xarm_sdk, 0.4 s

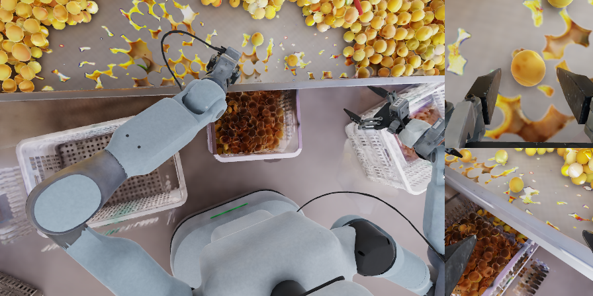R 304 -447 531, 75 30 -59, 39 -92 3, 101. L 546 -143 435, 41 -49 -77, -76 -65 0, 54. Camera 348 91 1318, -6 -13 -99, -34 -93 15
right.set_servo_cartesian([304.3, -447.3, 530.8, 177.4, -54.0, 25.2])
right.set_gripper_position(850)
left.set_servo_cartesian([546.1, -142.9, 434.6, 179.6, -40.0, -49.6])
left.set_gripper_position(455)

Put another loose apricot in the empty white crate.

left.set_servo_cartesian([551.4, -148.2, 422.1, 180.1, -39.7, -49.9])
left.set_gripper_position(403)
